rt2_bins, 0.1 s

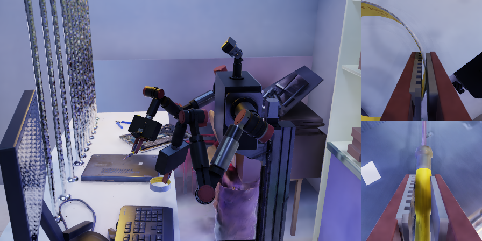R 522 86 67, 40 47 -79, 80 -60 5, 10. L 384 373 68, 23 -18 -96, -62 -79 0, 3. Base. Head -14 49. Camera 396 1708 803, -5 -94 -34, -100 5 0

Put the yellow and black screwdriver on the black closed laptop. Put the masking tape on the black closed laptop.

0 118 140 129 131 128 127 255 128 128 128 128 128 128 255 128 128 128 128 128
